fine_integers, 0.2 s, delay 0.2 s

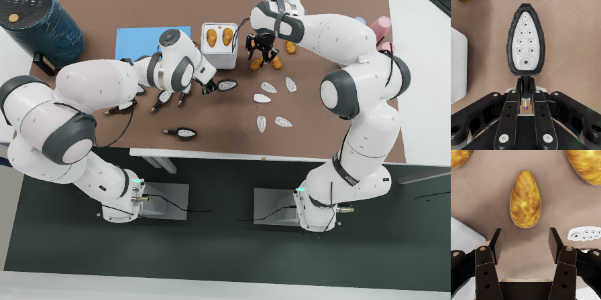R 528 -134 47, -29 19 -94, -55 -83 0, 57. L 386 40 79, 2 -33 -94, -100 -8 0, 14. Camera -142 -28 1145, 24 1 -97, 4 -100 0
52795,-13411,4693,-28709,8688,5121,5673,38606,3993,7872,21236,-19545,3600,1380

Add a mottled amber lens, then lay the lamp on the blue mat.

52878,-13431,4420,-28725,8679,5125,5715,38594,3992,7887,21248,-19550,3613,17
